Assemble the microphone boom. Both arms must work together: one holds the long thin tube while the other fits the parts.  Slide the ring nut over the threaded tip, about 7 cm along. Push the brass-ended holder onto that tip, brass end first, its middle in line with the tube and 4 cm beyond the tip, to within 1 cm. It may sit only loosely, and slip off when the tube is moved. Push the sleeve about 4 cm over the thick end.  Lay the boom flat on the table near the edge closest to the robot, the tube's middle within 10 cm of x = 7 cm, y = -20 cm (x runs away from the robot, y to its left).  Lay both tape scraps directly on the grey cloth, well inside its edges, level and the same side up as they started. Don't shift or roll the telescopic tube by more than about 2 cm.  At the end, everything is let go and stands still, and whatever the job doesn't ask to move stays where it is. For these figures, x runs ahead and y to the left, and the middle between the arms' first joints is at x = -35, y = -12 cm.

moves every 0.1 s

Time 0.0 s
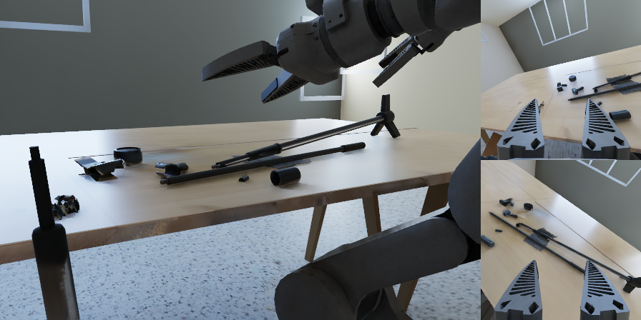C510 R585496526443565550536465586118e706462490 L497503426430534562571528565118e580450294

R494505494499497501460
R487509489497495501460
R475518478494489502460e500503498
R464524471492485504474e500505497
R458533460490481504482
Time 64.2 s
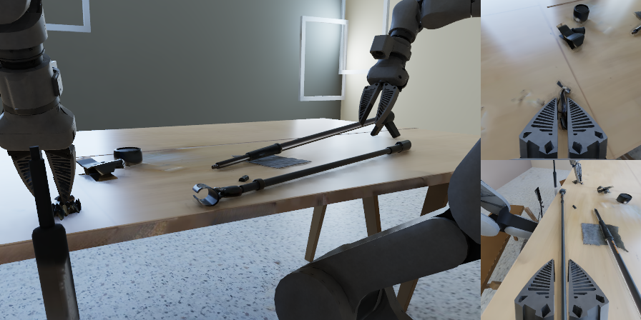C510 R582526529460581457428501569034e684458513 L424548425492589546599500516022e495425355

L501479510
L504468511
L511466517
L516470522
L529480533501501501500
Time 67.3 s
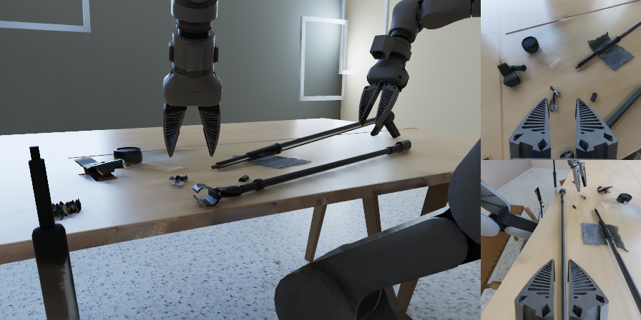C510 R582526529460581457428501569034e684458513 L474535464491588546599501517070e496422355

L484501472501496500500
L490501481
L496501492
L499501498
hold
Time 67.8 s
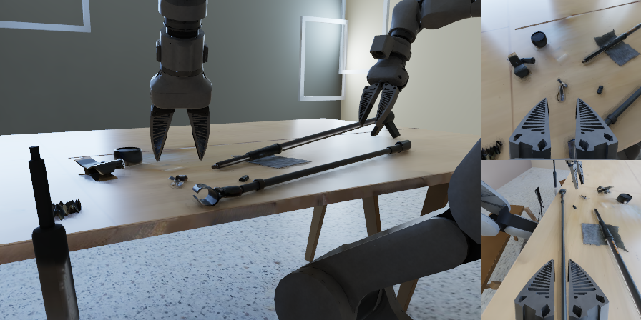C510 R582526529460581457428501569034e684458513 L471536458490588546598501520071e498422348

hold
hold
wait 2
L498508503500500500495
L496515507500501500495
L495522510500502499495
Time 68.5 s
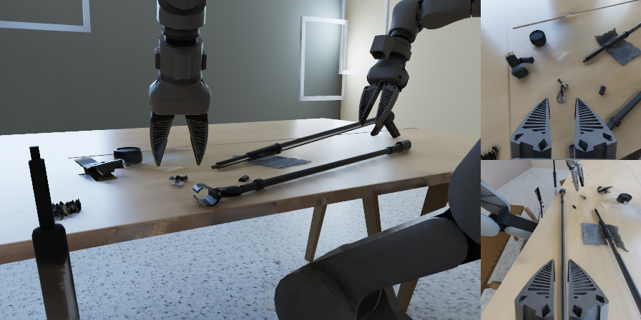C510 R582526529460581457428501569034e684458513 L470539459491588547598501518066e497424351

L495525512500502499495
L496521509500501500495
L498514507
L499510505
L499508504
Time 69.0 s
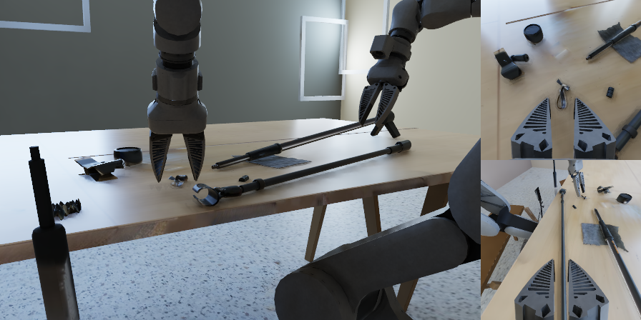C510 R582526529460581457428501569034e684458513 L469547463492588547599500517062e495427356

L498506502
L497505501
L498503500500500500495
L499502500500500500495
L498500500500500500495
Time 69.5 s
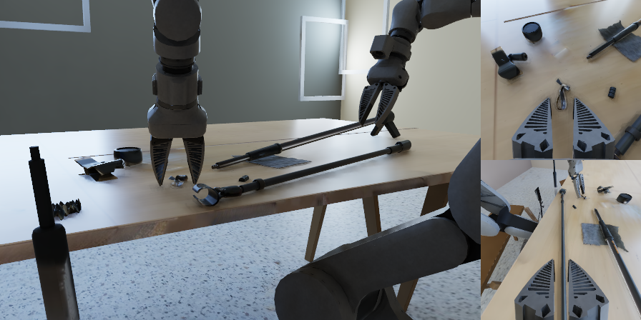C510 R582526529460581457428501569034e684458513 L469549464492588547599500517057e495428357

L498500500500500500495
L498500500500500500495
L498500500500500500495
L498500501500500500495
L499500501500500500495
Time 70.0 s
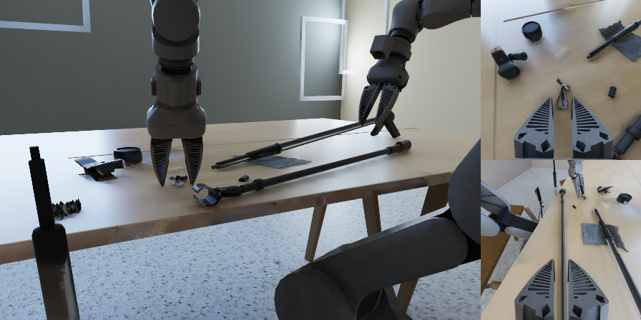C510 R582526529460581457428501569034e684458513 L468549463493588547599500516048e495428357

L499499501500500501495
L499499500500499501495
L498500500500499500495
L499500500500500500495
L499500500500500500495
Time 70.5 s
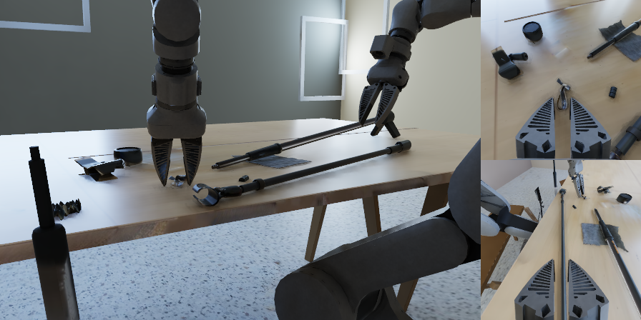C510 R582526529460581457428501569034e684458513 L468549463492588547599500517039e495428357

L499500500500500500495
L500500501500500500495
L499500501500500500495
L499500500500500500495
L499500500500500500495
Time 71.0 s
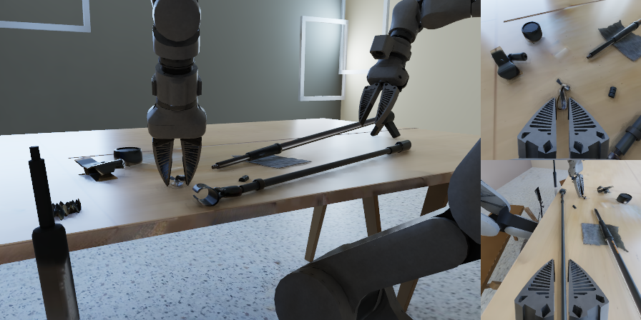C510 R582526529460581457428501569034e684458513 L469549464492588547599500516030e495428357

L499499500500499500495
L498499500500499500495
L498499500500500500495
L498499500500500500495
L498500500500500500495
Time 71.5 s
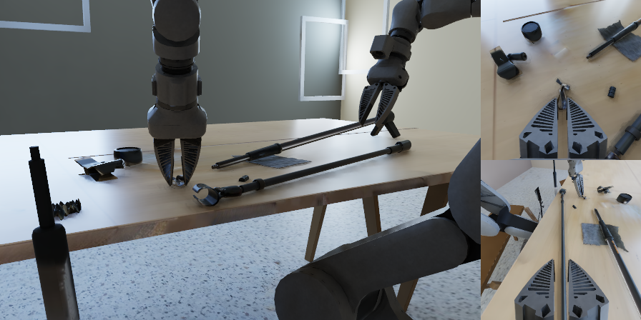C510 R582526529460581457428501569034e684458513 L469549463493588547599500516021e495428357

L498500500500499501495
L498499500500499501495
L499499500500500500495
L499499500500500500508
hold
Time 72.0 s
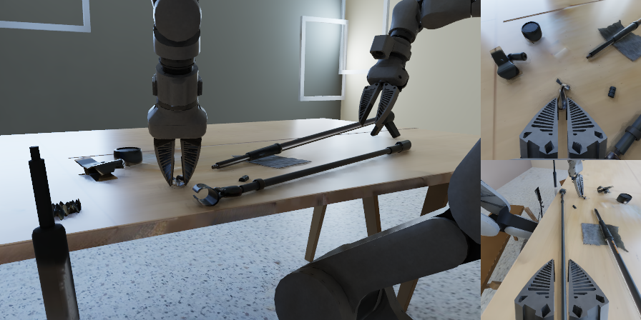C510 R582526529460581457428501569034e684458513 L469549463492588547599500516021e495428357

L498499500
L498499500
L498499500
L498499500
L498499500
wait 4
L501498501
L503495503
L514495510500502500500
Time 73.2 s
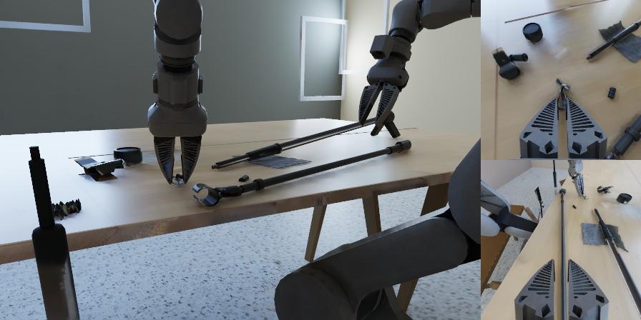C510 R582526529460581457428501569034e684458513 L469548464492588547599501517021e495428358

L522497517500504500500
L534499525500507500500
L540499531500508500500
L544499535500507499500
L543499535500506499500
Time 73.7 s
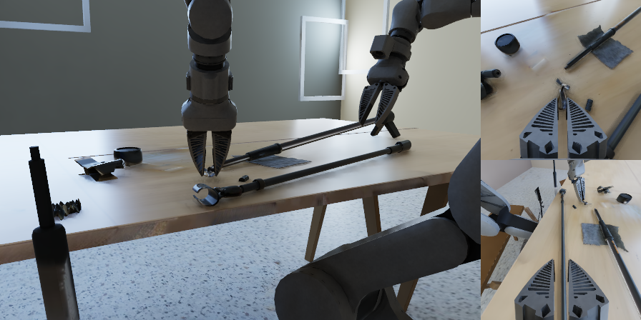C510 R582526529460581457428501569034e684458513 L485547478496588548600500507021e493429367

L543500536500504500500e498517529
L542500537e499520531
L546507533
L543505535
L538501536
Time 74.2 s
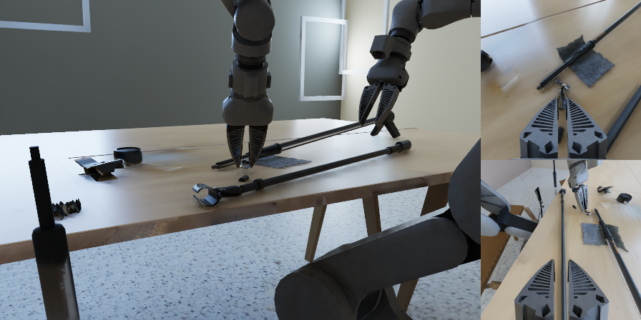C510 R582526529460581457428501569034e684458513 L502546494497588548600501505020e493435381

L535501535
L532501533e508517534
L532501533e510518532
L534506527
L533504529
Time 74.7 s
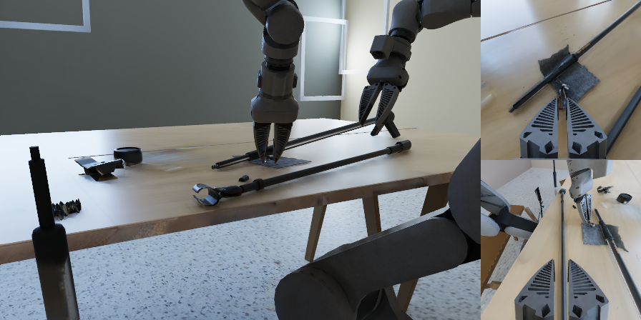C510 R582526529460581457428501569034e684458513 L518546511497588547600501505020e497441399

L531501531
L531501531
L526501525
L521502520e513510520
L512505511e509510511
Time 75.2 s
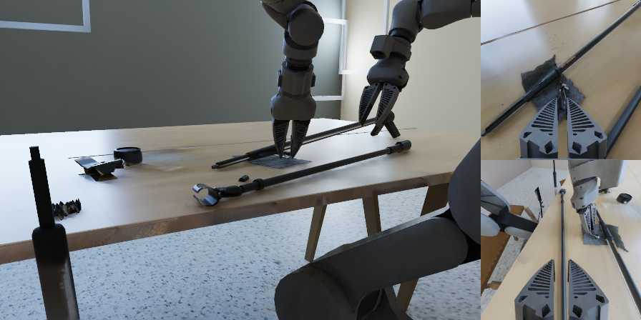C510 R582526529460581457428501569034e684458513 L530546524497588548600500505020e503444411

L507509503
L502507499
L501504499
L501503500
L501503500
L501502500
L501502499
L501502499
L501502499
L501502499
L501502499
L501502500
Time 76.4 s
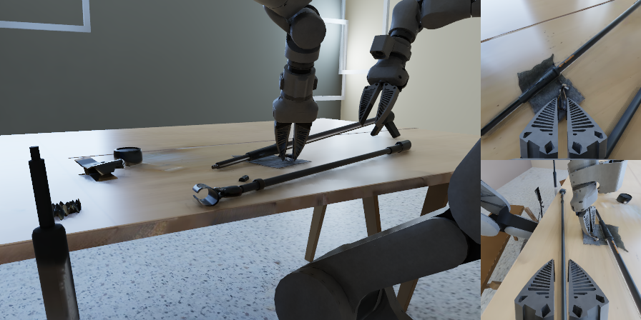C510 R582526529460581457428501569034e684458513 L530548524497588548600500505020e504445412

hold
hold
L500501500500500500514
L500501500500500500510
L500501500500499500506
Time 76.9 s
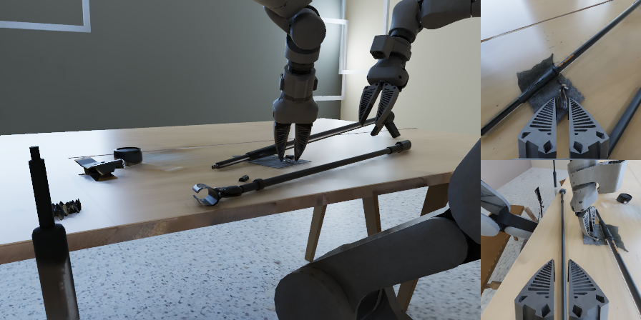C510 R582526529460581457428501569034e684458513 L531548524497588548600500504029e504445412

hold
hold
L501499501
L501499501
hold
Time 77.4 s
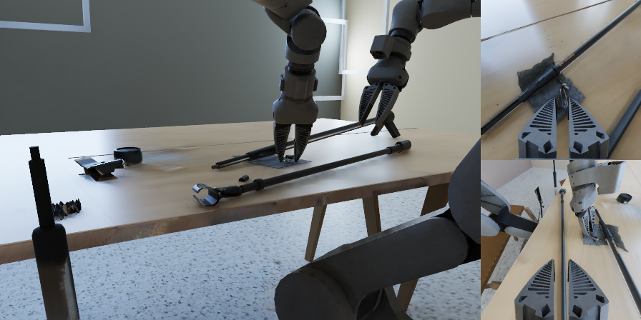C510 R582526529460581457428501569034e684458513 L530548524497588547600501505029e504445412

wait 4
L501492497
L501484493
L495475484500501500532
L490469477499501501532
L473478469498502501520
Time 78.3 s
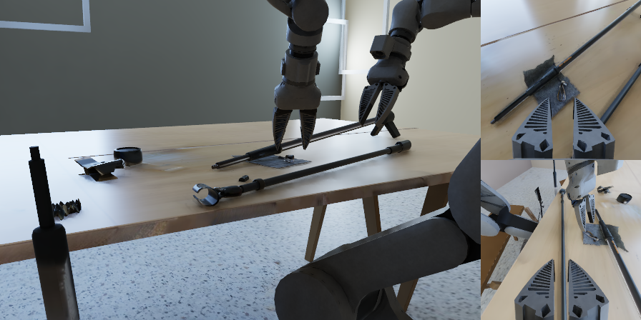C510 R582526529460581457428501569034e684458513 L530539517499588547600499504058e500442405

L461489464498503501500
L448496456497503501500
L444498452496504500500
L441499450496504500500
L441498449496504500500
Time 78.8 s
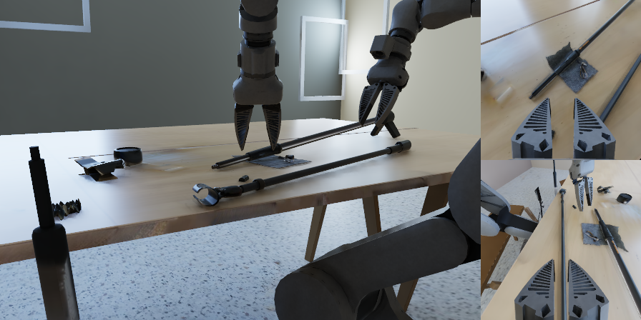C510 R582526529460581457428501569034e684458513 L507537496503590543600498497060e494434386

L443498448496503500500
L443498447496503500500
L445499446496503500500
L445496448496503500500
L446494450498503500500
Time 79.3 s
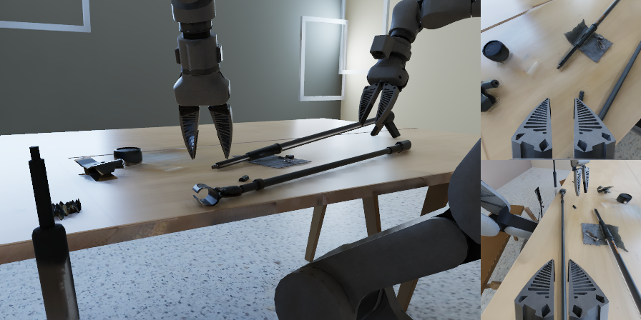C510 R582526529460581457428501569034e684458513 L482537471507593536599497489060e493426368

L445493451500502500500
L446494449502502501500
L447494448503502501500
L449495446503502501500
L449496445503502501500e510505472
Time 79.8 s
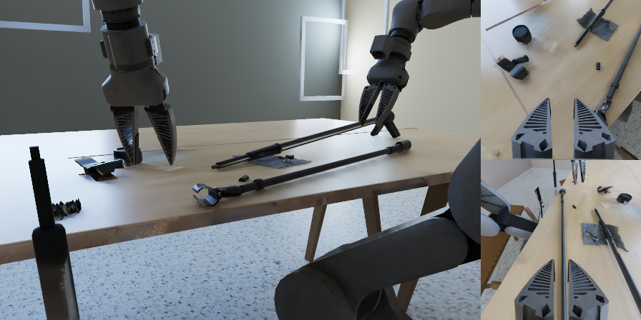C510 R582526529460581457428501569034e684458513 L457535447508592539599499483060e496423353

L451497444502502501500e508507478
L457506438501502499500
L458504442501502500500
L456500446502502501500
L465501455
